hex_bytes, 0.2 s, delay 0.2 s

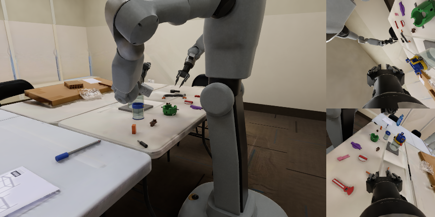R 104 280 1489, -46 73 -50, -89 -38 26, 32. L -73 100 1090, 24 -23 94, -46 83 32, 22. Camera 371, 0 29 96, 100 0 0

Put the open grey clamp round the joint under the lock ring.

6EF77E7877DC8279B4B02800800800800800800C5F
